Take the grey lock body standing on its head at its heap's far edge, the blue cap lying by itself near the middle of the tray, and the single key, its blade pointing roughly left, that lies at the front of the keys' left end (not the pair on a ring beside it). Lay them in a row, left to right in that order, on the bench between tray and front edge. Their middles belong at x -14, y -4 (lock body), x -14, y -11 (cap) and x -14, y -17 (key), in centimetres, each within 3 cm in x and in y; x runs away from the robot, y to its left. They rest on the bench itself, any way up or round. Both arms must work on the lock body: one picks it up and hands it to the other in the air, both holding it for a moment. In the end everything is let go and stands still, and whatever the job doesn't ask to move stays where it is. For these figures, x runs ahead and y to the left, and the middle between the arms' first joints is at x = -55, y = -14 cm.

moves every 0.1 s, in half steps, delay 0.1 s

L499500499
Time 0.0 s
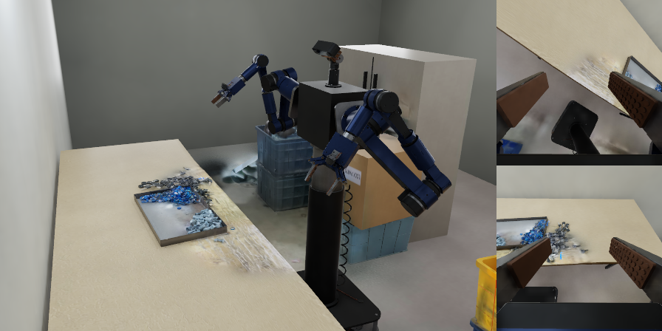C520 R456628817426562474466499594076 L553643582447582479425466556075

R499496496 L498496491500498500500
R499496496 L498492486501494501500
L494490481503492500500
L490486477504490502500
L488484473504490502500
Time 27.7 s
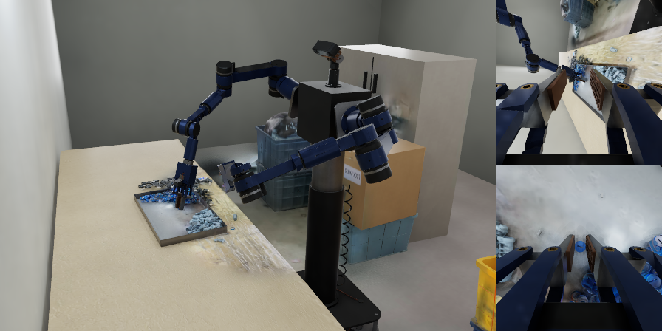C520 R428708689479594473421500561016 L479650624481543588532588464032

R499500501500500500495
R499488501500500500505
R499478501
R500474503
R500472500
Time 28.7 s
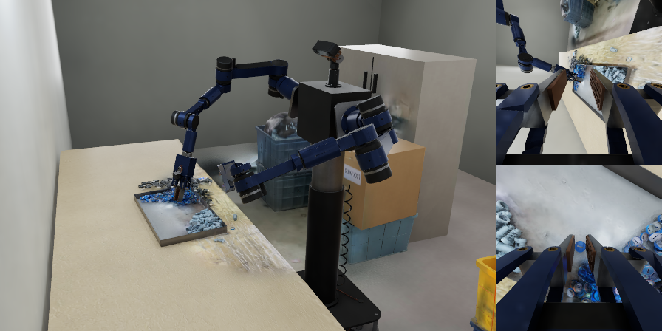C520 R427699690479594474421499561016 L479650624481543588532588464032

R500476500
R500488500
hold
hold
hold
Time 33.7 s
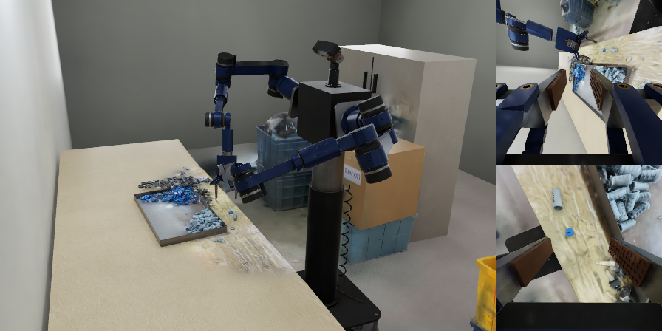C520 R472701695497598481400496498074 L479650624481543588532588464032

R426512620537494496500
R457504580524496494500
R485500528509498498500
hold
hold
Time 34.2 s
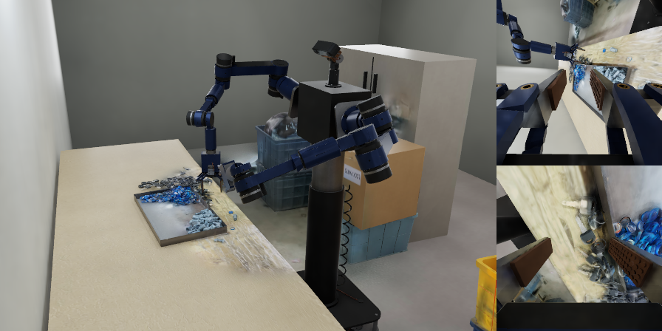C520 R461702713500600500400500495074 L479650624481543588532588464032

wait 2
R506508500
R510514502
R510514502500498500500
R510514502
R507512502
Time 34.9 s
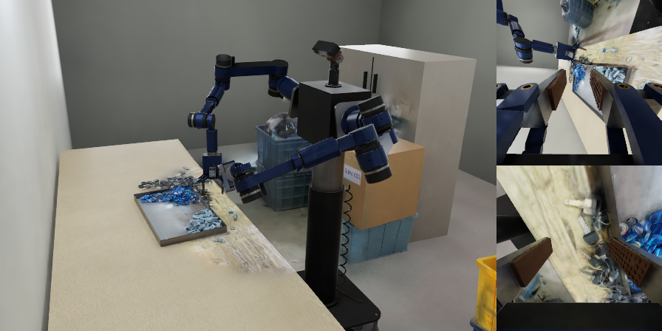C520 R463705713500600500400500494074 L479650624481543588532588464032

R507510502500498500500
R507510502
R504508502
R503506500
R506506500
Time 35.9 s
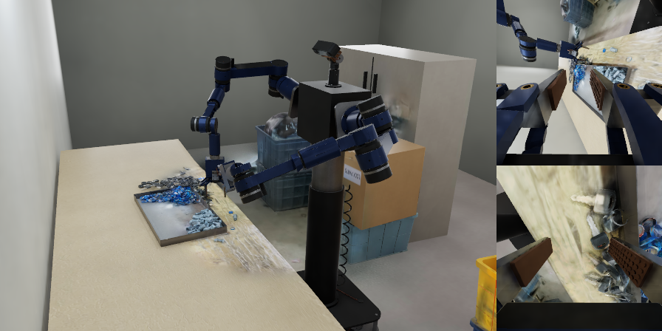C520 R466709713500600500400500492074 L479650624481543588532588464032

R503504500
hold
R500504500
R500504500
R500504500
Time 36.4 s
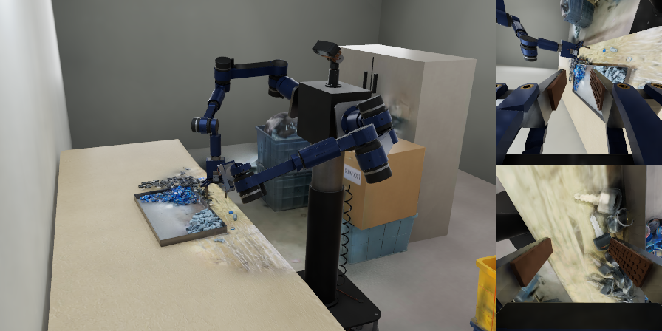C520 R466710713500600500400500492074 L479650624481543588532588464032

R500506500
R501506501
R500504500
R500504500
R500506500
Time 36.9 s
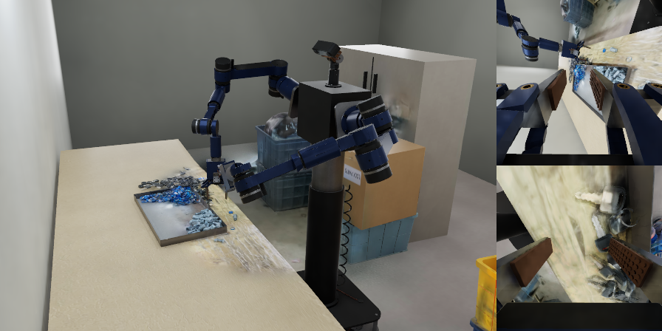C520 R466711713500600500400500492074 L479650624481543588532588464032

R500504500500498500495
R500500500500500500495
R500500500500500500495
R500500500500500500495
R500500500500500500495
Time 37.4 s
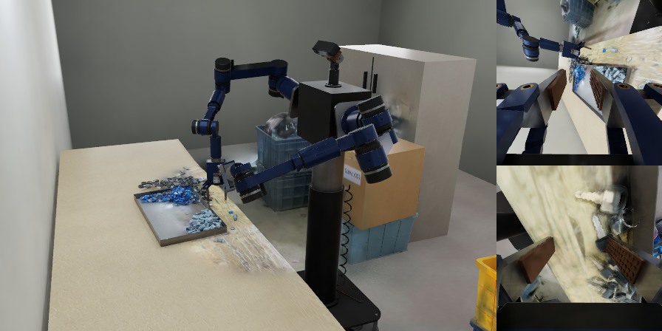C520 R466712713500600500400500491069 L479650624481543588532588464032

R500500500500500500495
R500500500500500500495
R500500500500500500495
R500500500500500500495
R500500500500500500509
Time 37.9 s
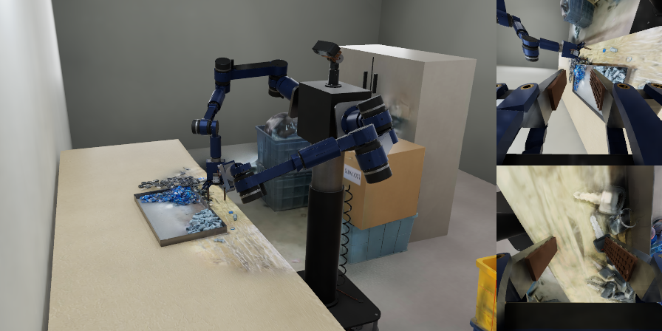C520 R466711713499600500400499491064 L479650624481543588532588464032

hold
hold
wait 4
R506500500
R510500502
R515500502
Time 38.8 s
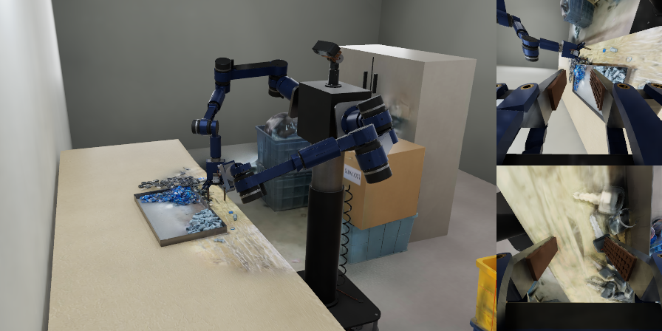C520 R466711713499600500400499492064 L479650624481543588532588464032

R520500501
R521500502
R521500502
R523500501
R520500501
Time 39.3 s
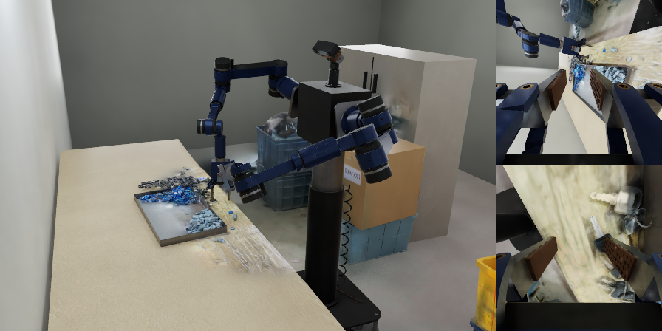C520 R472711714499600500400499492064 L479650624481543588532588464032

R511492500
R503484500
R494488500500494500500
R487494498500490500500
R486496499500490500500
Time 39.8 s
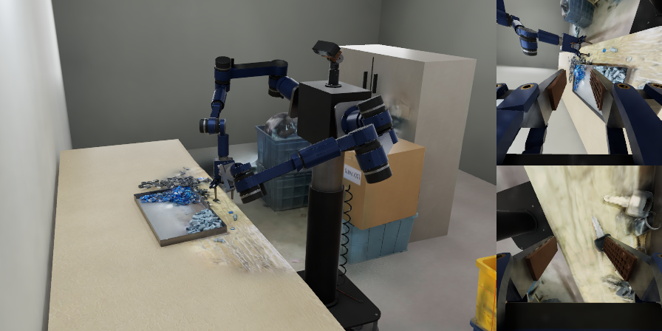C520 R474710714500600500401500487064 L479650624481543588532588464032

R489496500500490500500
R489496500500492500500
R489496500500494500500
R492498500500494500500
R493498498500494500500
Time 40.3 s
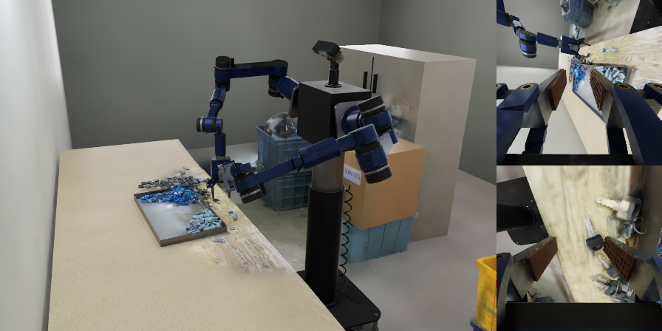C520 R471709713500600500402500479064 L479650624481543588532588464032

R494498500500496500500
R492488500500484500500
R489476500500472500500
R492480500500480500500
R497492500500494500500
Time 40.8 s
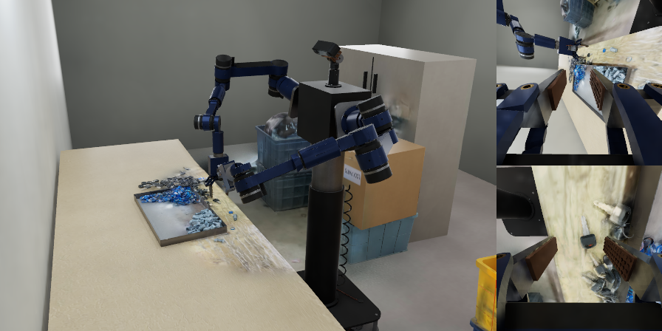C520 R469705713500600500407500464064 L479650624481543588532588464032

hold
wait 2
R494502500500484500505
R489504500500470500500
R492504500500486500500
R497502500500500500505
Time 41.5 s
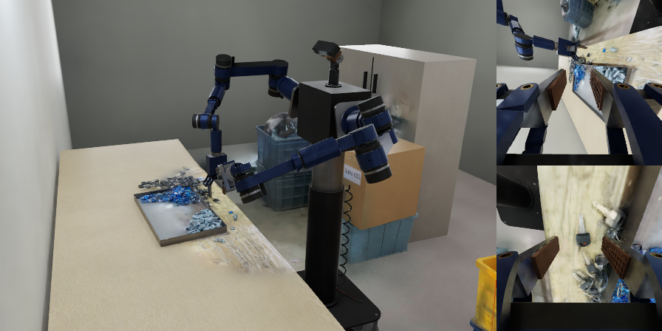C520 R466705713500600500412500453059 L479650624481543588532588464032

R494510500500490500500
R492518500500480500500
R493518501500480500505
R496514501500490500500
R500512500
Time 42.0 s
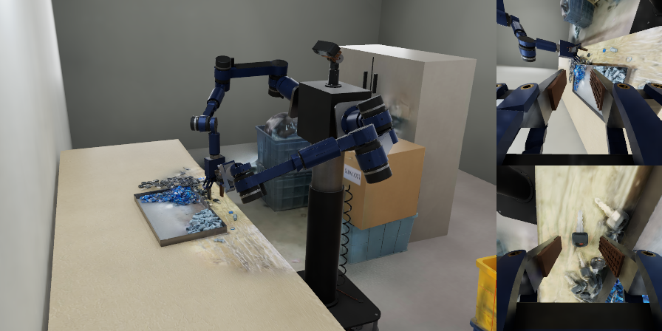C520 R465709713500600500418500443050 L479650624481543588532588464032

R500510500500500500505
R500508500
R500504500500500500505
R500502500500500500505
hold
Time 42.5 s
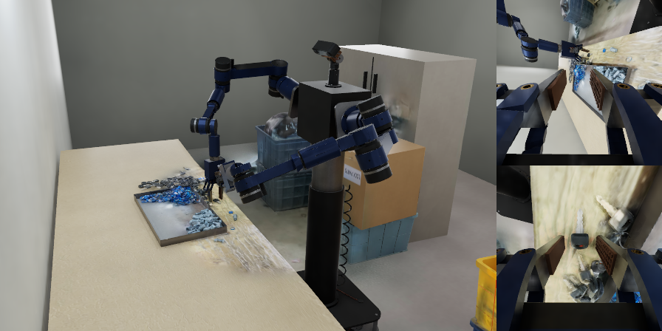C520 R465710713500600500418500443043 L479650624481543588532588464032

R500500500500500500505
R500500500500500500505
hold
R500500500500500500505
hold
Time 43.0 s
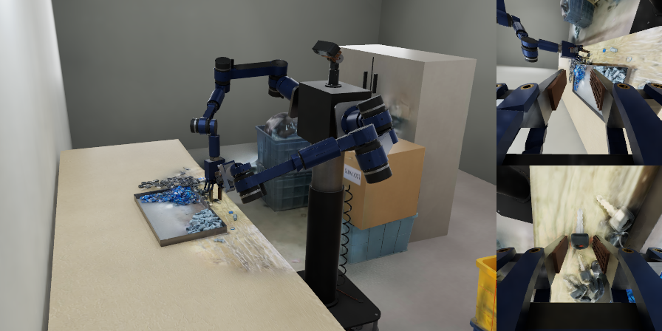C520 R465710713500600500418500443035 L479650624481543588532588464032

R500500500500500500505
R500500500500500500505
hold
R500500500500500500505
hold
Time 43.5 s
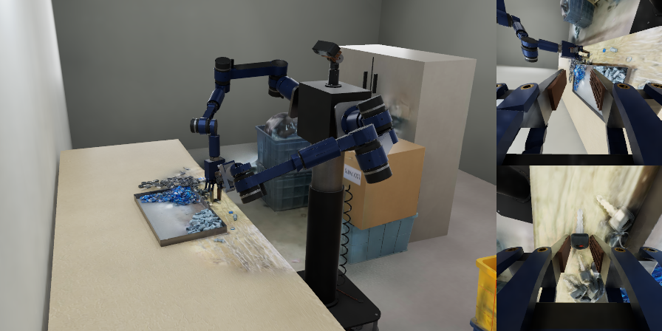C520 R465710713500600500418500443027 L479650624481543588532588464032

R500500500500500500505
R500500500500500500505
hold
hold
hold
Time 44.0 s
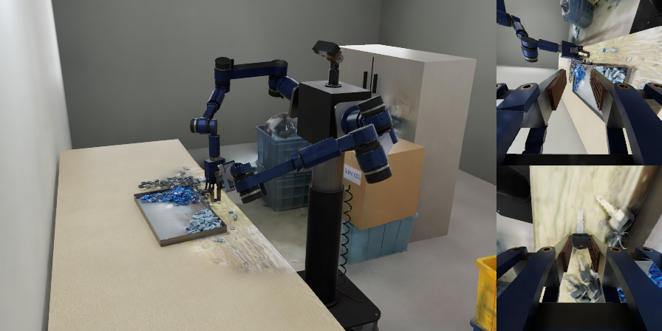C520 R465710713500600500418500443023 L479650624481543588532588464032

R500488500
R500476500
R499472499
R499472499
R500472500
R500484500
R500496500
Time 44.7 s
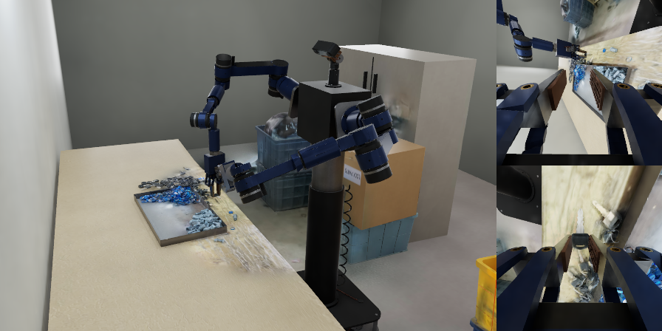C520 R465703713500600500418500442023 L479650624481543588532588464032

hold
R500500500500500500505
hold
R522504471497500497500
R570512419490500493500
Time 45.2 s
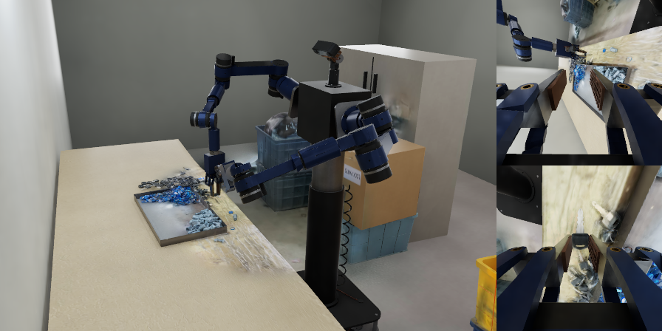C520 R466704711501600499418500443023 L479650624481543588532588464032

R582512414490500493500
R543506461
R510502493
hold
hold
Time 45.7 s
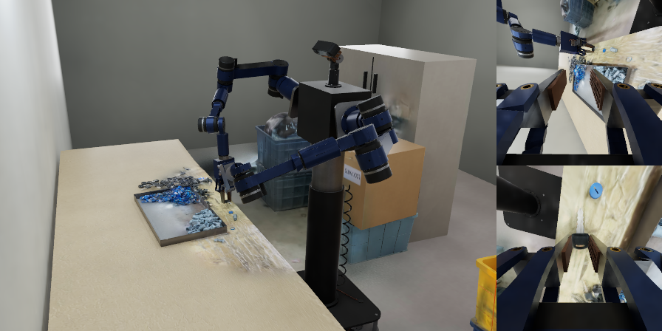C520 R477706700504600495418501442023 L479650624481543588532588464032

hold
R499512499
R500524500
R499520501
R501514501
R501510501
R500508500
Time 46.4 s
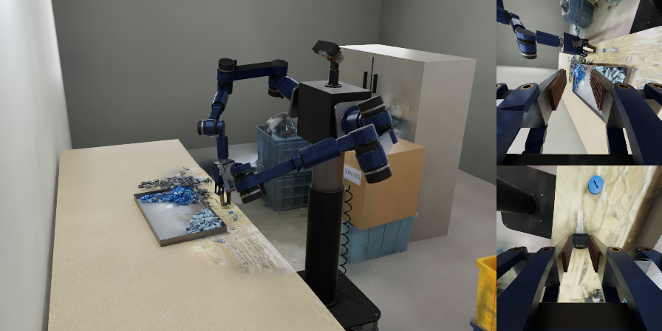C520 R477709700504600495418500443023 L479650624481543588532588464032

R501504499500500500514
R501502499500500500512
R500500500500500500509
hold
hold
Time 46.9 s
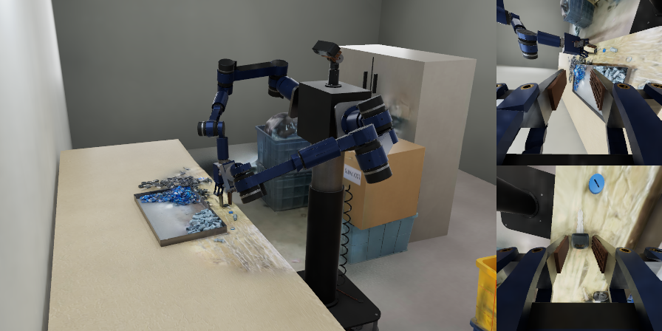C520 R477710700504600495418500443034 L479650624481543588532588464032

hold
R500488500
R500476500
R497472500
R500472500
R500482500
R499482499
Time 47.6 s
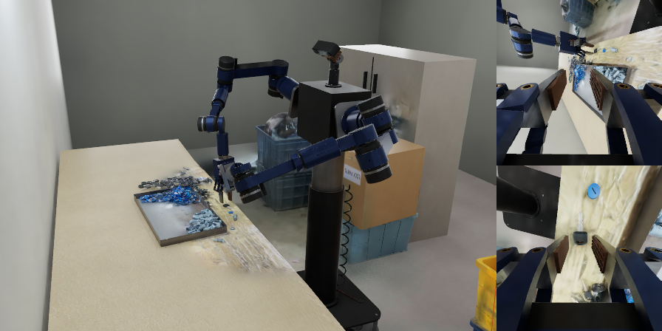C520 R477704700504600495418500443034 L479650624481543588532588464032

R500476500
R500472500
R500472500
R500482500
R499482499500500500512
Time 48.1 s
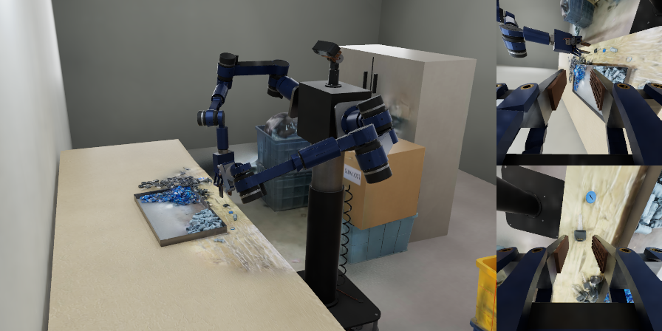C520 R477698700504600495418500443034 L479650624481543588532588464032

R500476500500500500512
R500472500499500501508
R500472500
R500482500
R499494499
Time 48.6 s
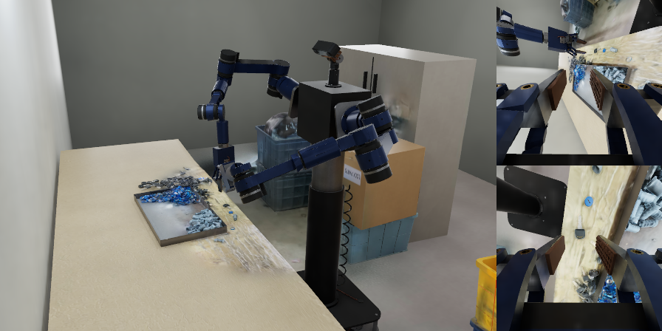C520 R477692700503600494418500443045 L479650624481543588532588464032

hold
hold
hold
hold
hold
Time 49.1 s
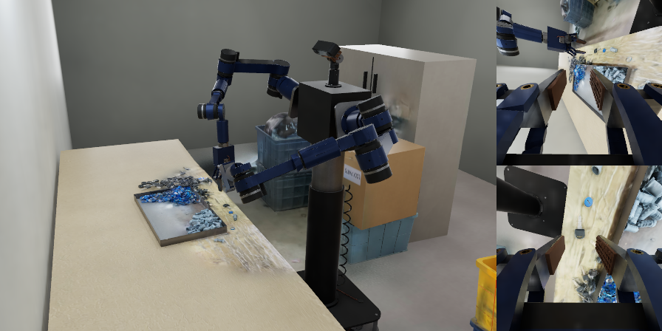C520 R477692700504600494418500443045 L479650624481543588532588464032

hold
hold
hold
hold
hold
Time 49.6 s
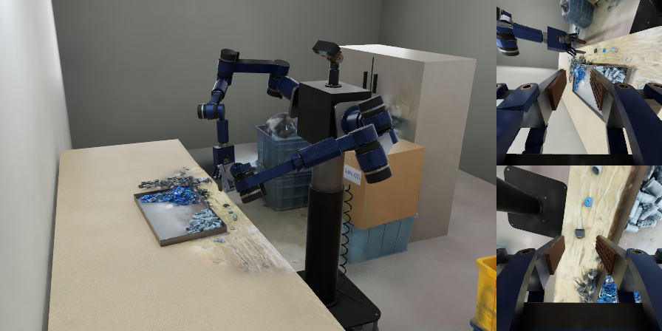C520 R477692700504600494418500443045 L479650624481543588532588464032

hold
hold
hold
hold
hold
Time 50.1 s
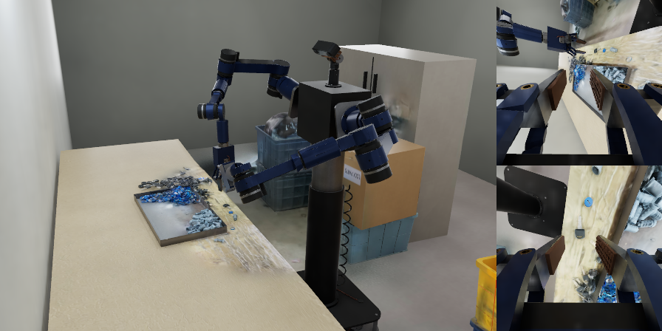C520 R477692700504600494418500443045 L479650624481543588532588464032

done
